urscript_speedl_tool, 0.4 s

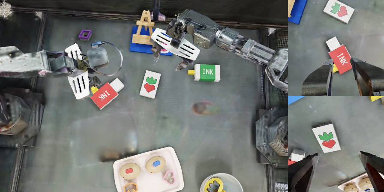R 90 887 344, -12 98 -16, 86 2 -50, 64. L -125 824 273, 49 86 14, 27 0 -96, 26. Camera 1015, 1 97 25, 100 -1 0

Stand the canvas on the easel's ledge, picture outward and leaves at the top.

speedl(in_tool([-0.054, -0.057, 0.123, -0.09, 0.02, -0.43]), a=5) # right
rq_move(0) # right
speedl(in_tool([0.000, 0.000, 0.000, 0.00, 0.00, 0.00]), a=5) # left
rq_move(152) # left
